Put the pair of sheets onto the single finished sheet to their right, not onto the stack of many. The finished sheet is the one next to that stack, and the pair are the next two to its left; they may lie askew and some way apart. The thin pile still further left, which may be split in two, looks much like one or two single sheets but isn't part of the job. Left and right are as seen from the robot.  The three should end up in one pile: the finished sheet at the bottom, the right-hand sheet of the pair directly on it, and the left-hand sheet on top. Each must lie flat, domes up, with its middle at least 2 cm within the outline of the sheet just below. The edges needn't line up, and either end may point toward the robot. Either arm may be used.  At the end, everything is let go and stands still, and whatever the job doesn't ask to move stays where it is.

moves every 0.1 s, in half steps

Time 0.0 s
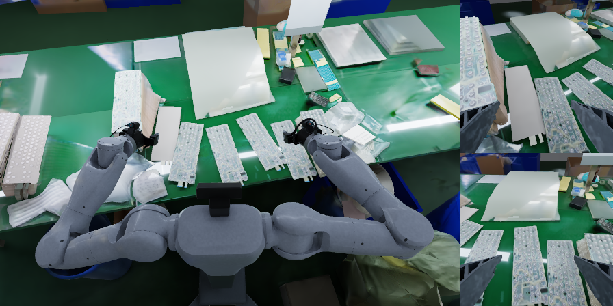C559 R570726416476558578596502528082e618676296 L423730413522560577597497475082e383708292

R498504502502496496500
R496508502502492492500
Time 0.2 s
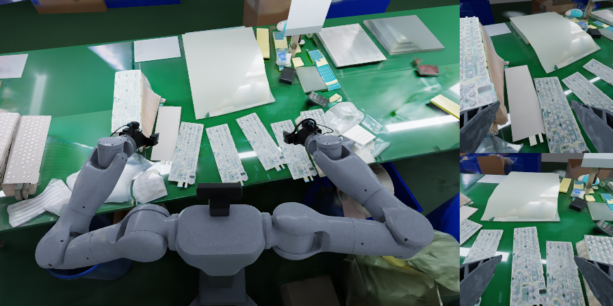C559 R569726416476558578595499530082e618676296 L423730413522560577597497475082e383708292

R490526505505480478500
R486540509510470464500
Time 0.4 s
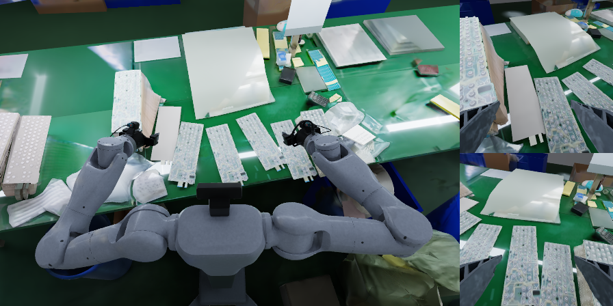C559 R569729417475558578592488538082e618677298 L423730413522560577597497475082e383708292

R477562511512462457500
R473574513517456451500
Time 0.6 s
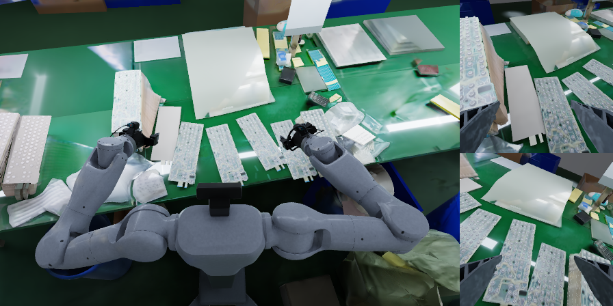C559 R567734419474557578581469550082e618679301 L423730413522560577597497475082e383708292

R469588512517454451500
R469596512515454449500
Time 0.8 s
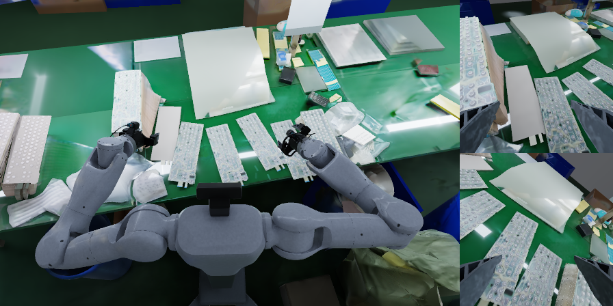C559 R565743421472557578563450559082e618683305 L423730413522560577597497475082e383708292

R469600512517454449500
R467596512517454451500
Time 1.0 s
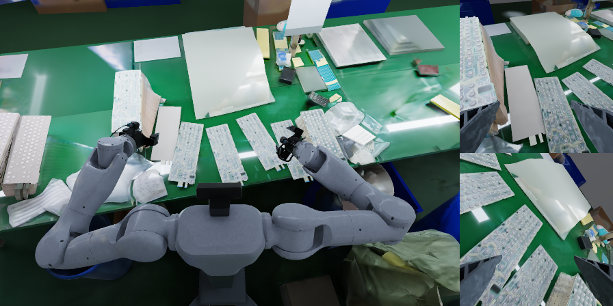C559 R562752423471557577541435564082e618688310 L423730413522560577597497475082e383708292

R469598510517454451500
R469594512519454451500
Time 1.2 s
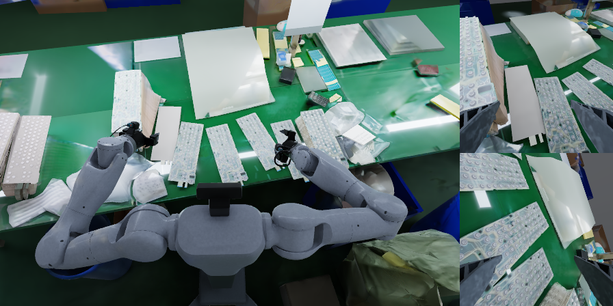C559 R560761424469557576516424563082e616692314 L423730413522560577597497475082e383708292

R471590511518458453500
R473582511518460457500
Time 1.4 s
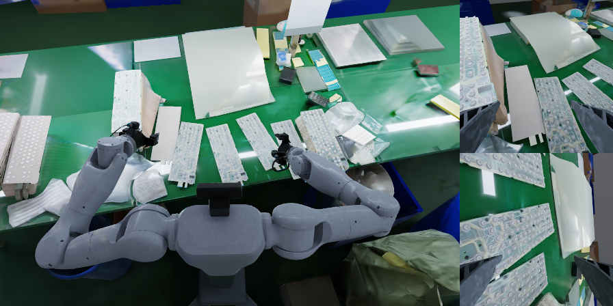C559 R557769425467557575493419558082e615697318 L423730413522560577597497475082e383708292

R480566509512472471500
R486552505507482480500
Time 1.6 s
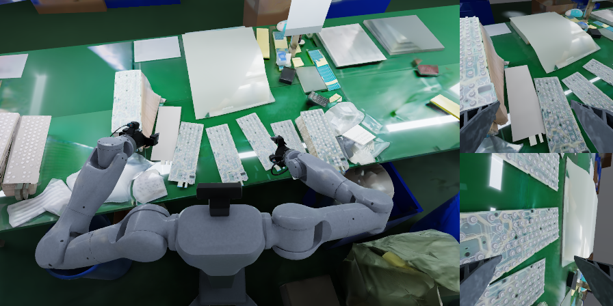C559 R556776426466557574479418554082e613700320 L423730413522560577597497475082e383708292

R490530503505490490500
R494520500
